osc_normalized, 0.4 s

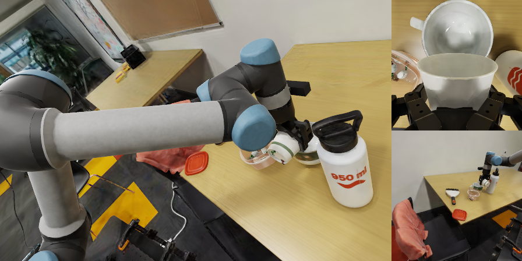R 585 -373 135, -8 3 -100, -26 -97 -1, 76. Camera 199 -628 655, 45 69 -56, 47 -72 -51

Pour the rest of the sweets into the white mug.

[-0.001, -0.002, 0.001, -0.002, 0.022, 0.002, -0.78]
